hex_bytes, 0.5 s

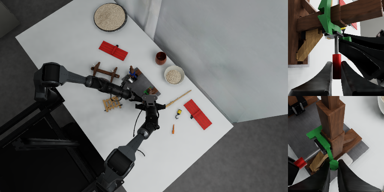R 33 1038 251, -3 73 68, 100 5 -1, 10. L -25 1035 254, 86 44 -26, 32 -86 -39, 10. Camera 1132, 0 97 26, 100 0 0

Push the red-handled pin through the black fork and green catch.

7FC8087F87F47FE7FDFFF8307F681A800800800FFF
